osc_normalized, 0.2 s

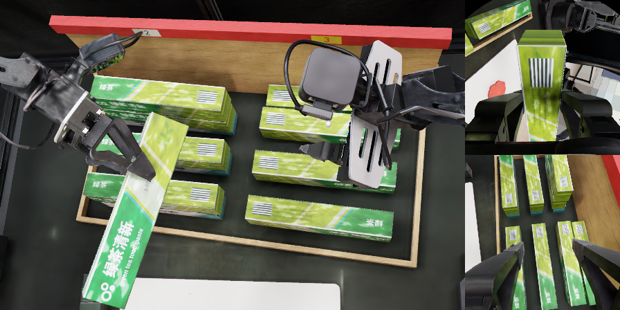R 202 -172 258, 16 72 -68, 98 -18 5, 53. L 138 24 283, -40 -75 -53, -16 -51 84, 33. Camera -17 -214 850, 29 22 -93, 6 -98 -21

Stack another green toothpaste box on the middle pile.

[0.031, -0.031, -0.008, 0.067, -0.011, 0.086, -1.00, -0.001, -0.015, 0.029, -0.359, 0.085, -0.025, 0.14]
